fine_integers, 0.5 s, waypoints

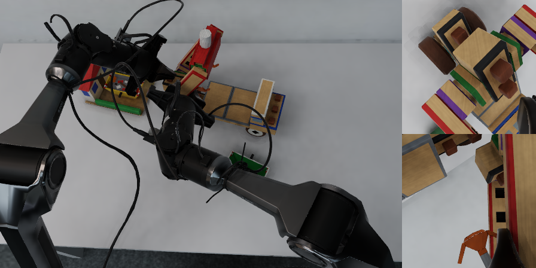R 408 75 186, 88 1 -48, 25 84 48, 31. L 467 112 163, 22 -61 -76, 58 -55 61, 0. Camera 1 -6 849, 41 6 -91, 1 -100 -6
40764,7515,18616,5845,20094,3593,3111,46685,11249,16317,22814,8433,-150,0

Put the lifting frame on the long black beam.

41040,7319,17900,5648,19819,3283,0,46955,11248,16345,22908,8312,-41,0
